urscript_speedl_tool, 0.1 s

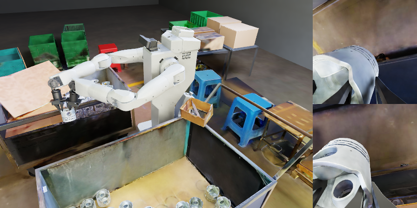R -683 874 1187, 11 95 -28, -94 1 -33, 10. L -607 887 1205, -20 96 -17, 97 22 10, 31. Base. Camera 1428, 0 56 83, 100 0 0

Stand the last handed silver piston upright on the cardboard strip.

speedl(in_tool([0.019, -0.022, -0.010, 0.09, 0.02, -0.03]), a=5) # right
rq_move(255) # right
speedl(in_tool([-0.015, 0.002, -0.041, 0.23, -0.04, 0.01]), a=5) # left
rq_move(166) # left
set_base([0.000, 0.000, 0.00])
